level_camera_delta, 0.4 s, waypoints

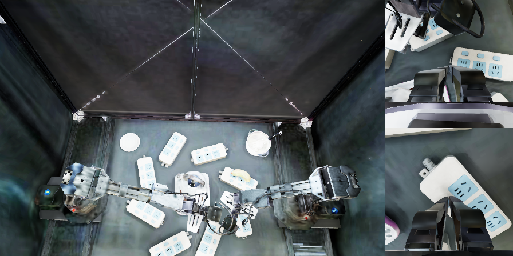R 217 1203 196, 1 100 -1, 85 -1 -53, 0. L 92 1110 151, 55 83 -9, -24 6 -97, 0. Camera 1247, 2 90 44, 100 -2 0

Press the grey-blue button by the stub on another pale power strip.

R503500498500499499500 L500500500500500500500
